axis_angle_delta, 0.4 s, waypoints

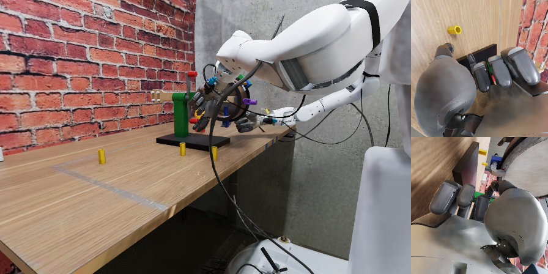R 456 -80 100, -1 100 -4, -88 1 47, 0, tips -54 -159 221, -55 -164 221, -30 -140 134, -6 -137 139, 10 -146 127. L 485 157 96, 40 49 -78, 78 -63 0, 36, tips -61 148 219, -60 195 219, -28 153 120, -7 157 116, 12 161 110. Camera 28 820 242, 52 -83 -22, -85 -53 0

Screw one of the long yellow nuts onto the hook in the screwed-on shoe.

right position: 0.0 0.1 0.0; rotation: 0.59 0.05 0.80 0.1; middle: 0.0 0.0 0.0
left position: 3.0 3.8 -6.0; rotation: 0.33 -0.16 -0.93 3.0; gripper: 3.8; thumb: 0.0 0.0 0.0; middle: 0.0 0.0 0.0; ring: 0.0 0.0 0.0
